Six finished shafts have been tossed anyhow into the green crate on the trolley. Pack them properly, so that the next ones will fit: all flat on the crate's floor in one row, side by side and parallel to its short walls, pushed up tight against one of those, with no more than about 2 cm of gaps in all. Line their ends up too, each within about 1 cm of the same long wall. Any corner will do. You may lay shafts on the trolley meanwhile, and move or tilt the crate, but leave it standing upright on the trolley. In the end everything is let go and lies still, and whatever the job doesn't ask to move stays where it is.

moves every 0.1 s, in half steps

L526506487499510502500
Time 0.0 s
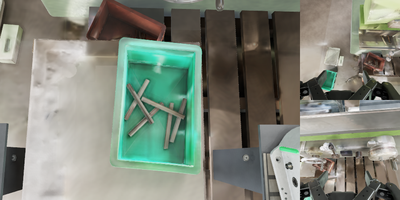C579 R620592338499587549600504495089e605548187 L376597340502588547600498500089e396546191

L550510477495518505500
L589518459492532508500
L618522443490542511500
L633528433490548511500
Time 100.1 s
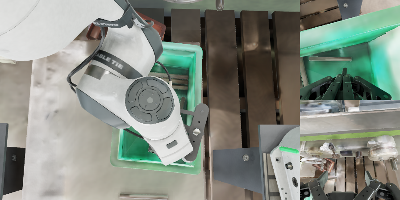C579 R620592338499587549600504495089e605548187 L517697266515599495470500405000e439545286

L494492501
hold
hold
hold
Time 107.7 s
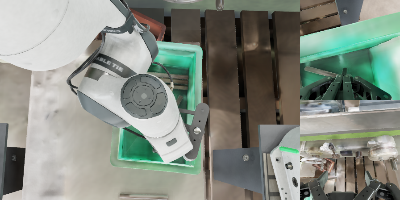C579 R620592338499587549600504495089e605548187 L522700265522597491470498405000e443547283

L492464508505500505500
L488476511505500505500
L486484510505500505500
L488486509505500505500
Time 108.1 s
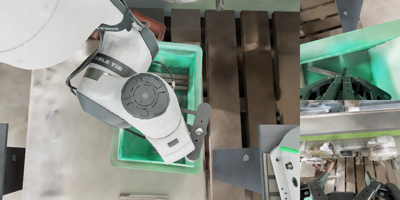C579 R620592338499587549600504495089e605548187 L522698265521597492469499405000e441546283

L488486511505500505500
L492486510
L496488509
L497494505
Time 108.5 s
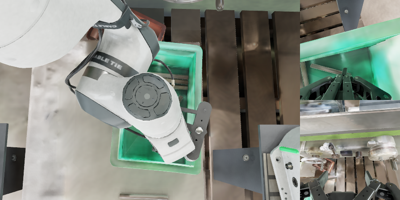C579 R620592338499587549600504495089e605548187 L521696266520598494469500405000e440544283

hold
hold
L501504498
L501504498
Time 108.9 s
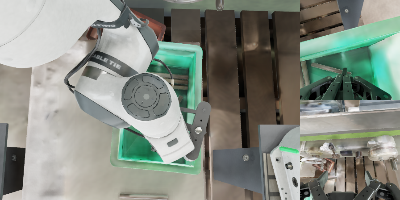C579 R620592338499587549600504495089e605548187 L520696266519598494469500405000e440544283

L504502499
L504502499
L504502499
L504502499
L504502499
L504502499
L502502500498490500533
L500502500499480502533
L498502500497464503530
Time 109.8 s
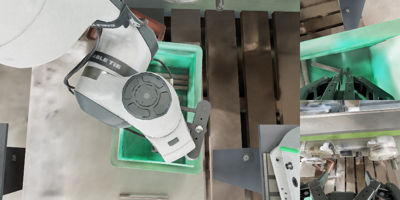C579 R620592338499587549600504495089e605548187 L520696266519598494474499404016e440544282

L496502501497454505521
L495502503499448504513
L495498505499444504500
L496494507501444504500
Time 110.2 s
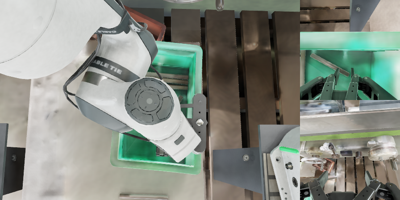C579 R620592338499587549600504495089e605548187 L519697266517598496497496400033e441544279

L496490507501442504500
L494488510501442504500
L490488511499442504500
L488488511499442504500
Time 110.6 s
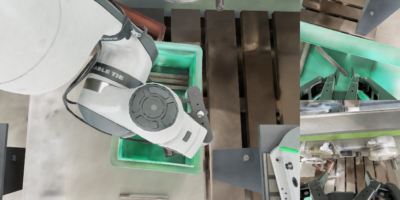C579 R620592338499587549600504495089e605548187 L520697266516599498524495403033e443543275

L486490512499442502500
L485490512499442502500
L486490510499444502500
L487488507499444502500
